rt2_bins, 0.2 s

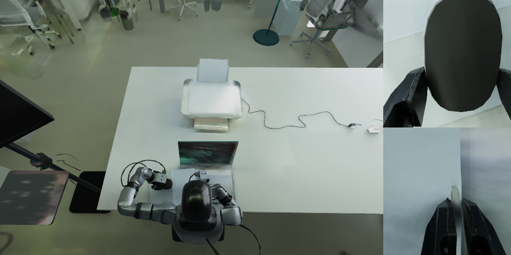R 209 11 47, 43 40 -81, 16 -92 -36, 10. L 187 215 89, -8 -45 -89, -99 16 1, 64. Camera -92 21 1204, 51 2 -86, 3 -100 -1

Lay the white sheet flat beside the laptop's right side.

0 128 119 128 128 125 127 255 128 128 128 128 128 128 180
